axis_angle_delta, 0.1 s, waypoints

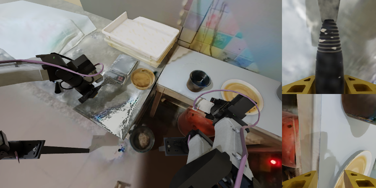R 189 -547 69, 60 -28 -75, 69 -27 67, 29. L 268 79 74, 11 -10 -99, -64 -77 1, 27. Camera -21 -177 615, 46 -1 -89, -2 -100 0

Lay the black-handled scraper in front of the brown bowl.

right position: -0.6 -5.0 0.7; rotation: -0.18 -0.80 -0.57 10.2; gripper: 2.8
left position: -3.3 -4.4 0.7; rotation: -0.15 -0.31 0.94 4.9; gripper: 0.0
